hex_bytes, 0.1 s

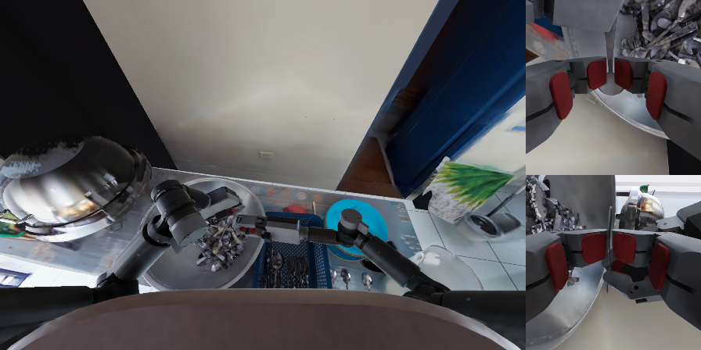R -123 672 299, -96 18 20, -18 -98 2, 0. L -126 684 367, 18 91 39, -92 29 -26, 8. Base. Head 0 50. Camera 888, 0 77 63, 100 0 0

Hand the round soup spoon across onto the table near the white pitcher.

8008008008018017F4F517F98098017F97F7802EDF800800800800800
